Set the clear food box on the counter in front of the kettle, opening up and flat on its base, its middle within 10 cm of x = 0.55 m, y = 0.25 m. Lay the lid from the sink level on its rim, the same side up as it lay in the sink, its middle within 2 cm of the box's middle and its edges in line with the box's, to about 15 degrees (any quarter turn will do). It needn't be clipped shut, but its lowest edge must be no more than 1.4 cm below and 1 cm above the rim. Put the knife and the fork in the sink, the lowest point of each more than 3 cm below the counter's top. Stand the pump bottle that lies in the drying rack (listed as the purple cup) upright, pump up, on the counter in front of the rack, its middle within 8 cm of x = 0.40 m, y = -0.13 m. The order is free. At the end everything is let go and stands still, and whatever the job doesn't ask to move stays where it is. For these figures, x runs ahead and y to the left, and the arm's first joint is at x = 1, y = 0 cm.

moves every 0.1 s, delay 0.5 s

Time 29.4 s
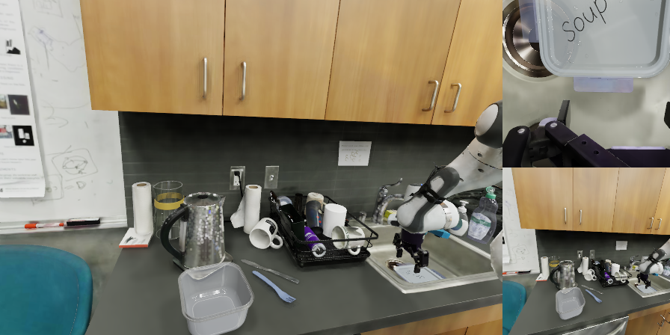C515 R664650461509600503516501401087e650507374

R498512509
R498510509
R498508509
R498508509
R498508509
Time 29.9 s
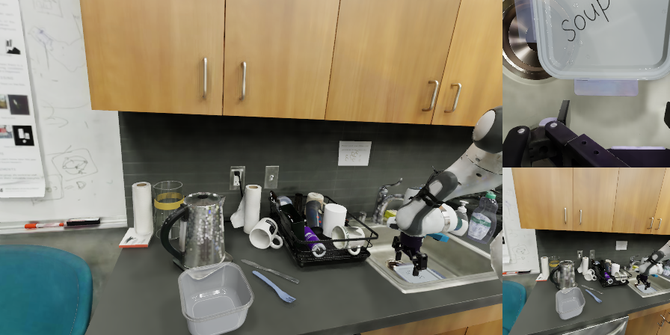C515 R664654461508600502516501401087e651510375

R498508508
R498508508
R498508508
R498508508
R498508508
R498507507
R498506506
R499503504
R499501502
hold
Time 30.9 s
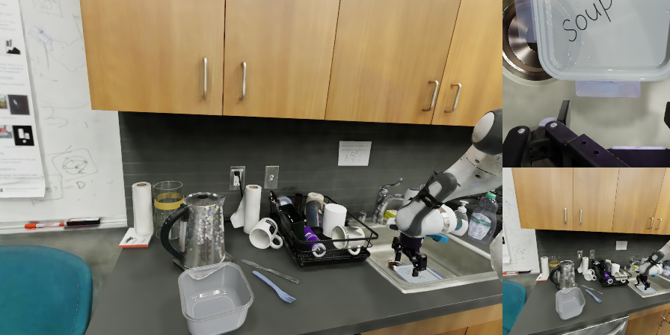C515 R664655461508600502517501401087e651511376

hold
hold
hold
hold
hold
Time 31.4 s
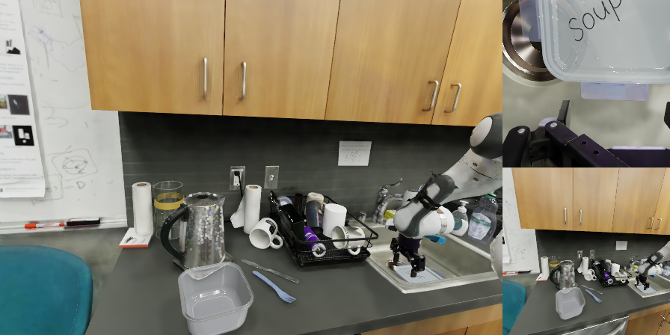C515 R664657463507600502518500402087e651513377

hold
hold
R501502499
R501505499
R501507499
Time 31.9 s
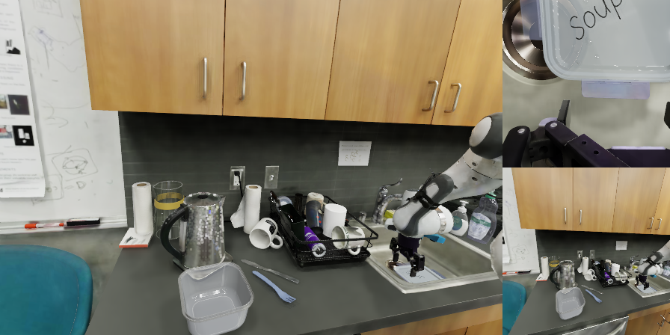C515 R663657463507600501518500402087e651514377

R501509499
R502511499
R502510500
R503510501
R504511501
R504510502
R504511502
R503511503
R503510503
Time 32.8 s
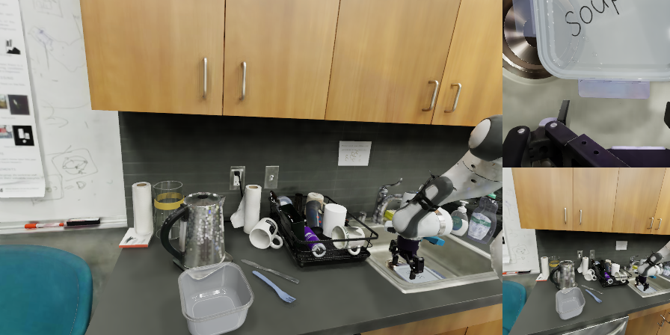C515 R663659462506600500518499402087e652515377

R503511504
R504512504503500499500
R504511504503500499500
R504511504503500499500
R504511504
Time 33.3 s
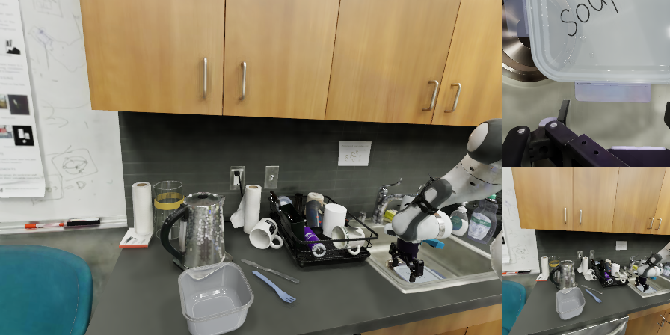C515 R663662461506600499518498402087e652517378

R504511504
R504510504502500498500
R504508504502500498500
R503506504502500498500
R503504504503500498500
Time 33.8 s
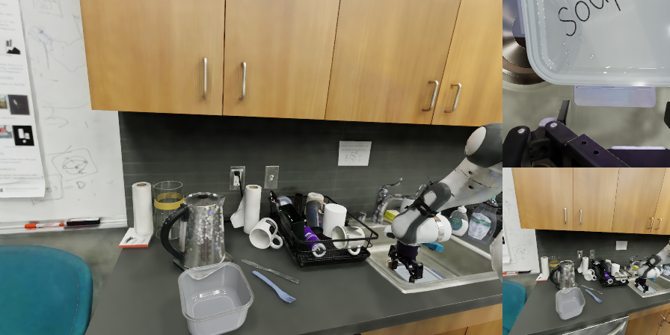C515 R663665461505600499517498402087e652519379

R503503504503500498500
R504502503502500498500
R504502503
R504502503
R504502502
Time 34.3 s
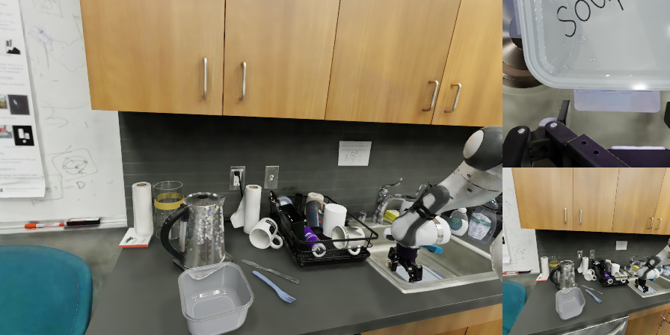C515 R663667461505600499517498402087e652521379

R503503502
R503503502
R503503502
R504503502
R504503502
R503502502
R503502502
R502502502
R503502502
R503502502
R503502502
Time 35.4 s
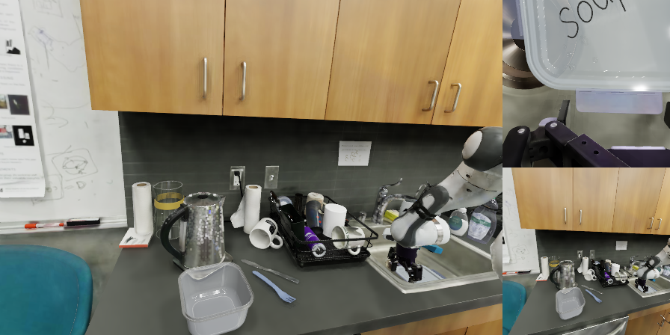C515 R663668462506600500518498402087e652521380

R502502502
R502502502
R502501501
R502501501
R502501501
R502501501
R501500501502500499460
R501499501502500499460
R500499500501500499460
R500499498500500500460
R500499498500500500460
R500499498500500500460
hold
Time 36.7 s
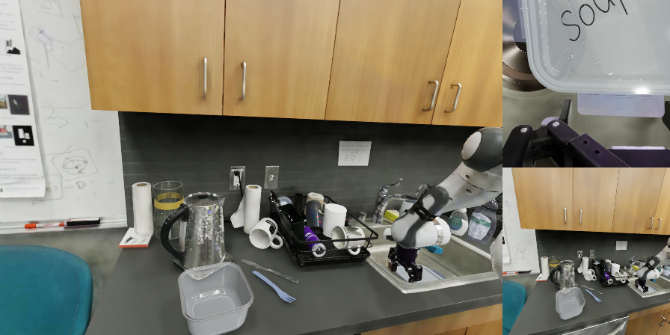C515 R664668463506600501518500402081e652521380

hold
hold
hold
hold
hold
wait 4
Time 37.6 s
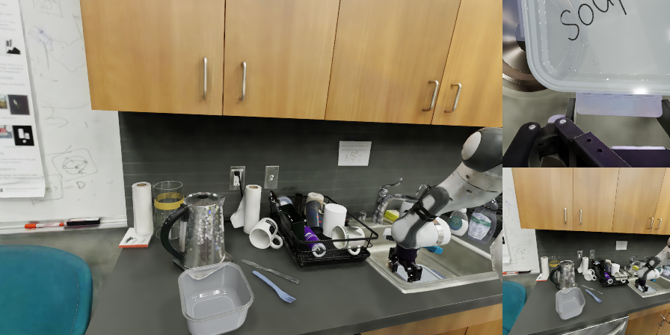C515 R664668463507600501518500402077e652521380

hold
hold
hold
hold
hold
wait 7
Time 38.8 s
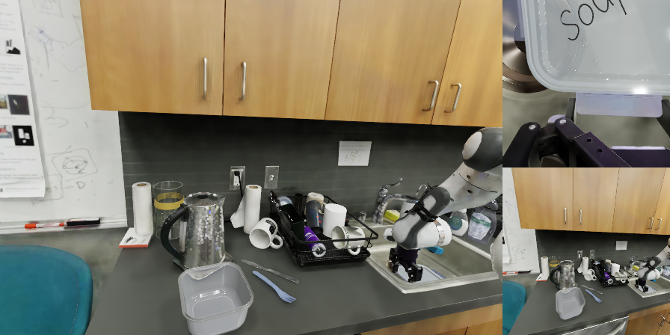C515 R664668462507600501518500402077e652521380

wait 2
R501479501
R501458501
R495443498500500499490
R490435493
R475434485501500497490
R462435479501500497490
R452437474502500497490
R448437473502499496490
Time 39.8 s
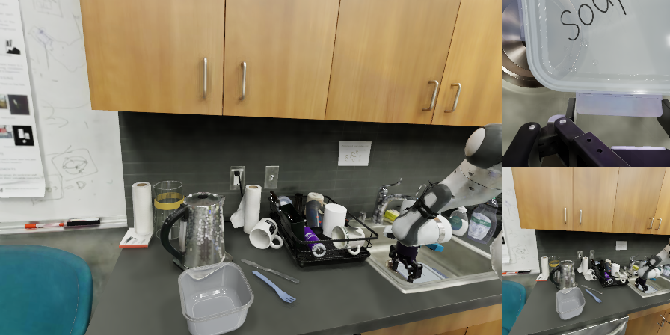C515 R663663463506600502518501402077e651518378

R448437473503499495490
R450437474503500495490
R451437475504500495490
R451437475504500495490
R451438475503500496490
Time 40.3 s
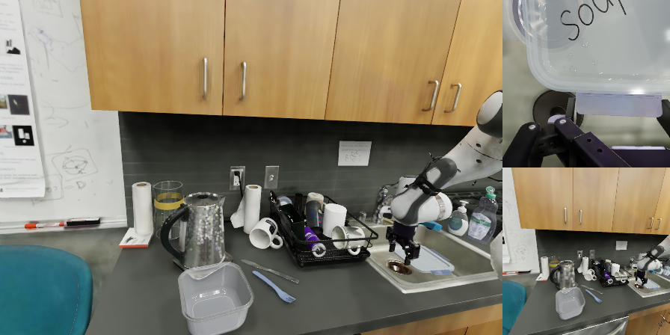C515 R653641460508600504518503402077e646499370

R449438475503500497490
R448438476503501497490
R447439476503501497490
R445441476503501498490
R443442476504500499490
